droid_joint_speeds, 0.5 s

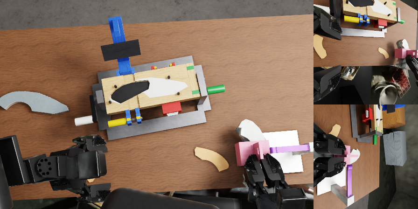R joints -43 -91 132 -149 -34 -27 -71, 203 -246 335, 82 2 -57, 2 -100 0, 7. L joints 99 99 84 -158 58 53 -15, 205 111 349, 3 -51 -86, -100 -6 0, 72. Camera 163 0 1266, 20 -1 -98, -6 -100 0

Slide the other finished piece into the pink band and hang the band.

[0.00, -0.09, 0.00, 0.03, -0.02, -0.05, 0.11, 0.96, 0.00, 0.00, 0.00, 0.00, 0.00, 0.00, 0.00, 0.14]
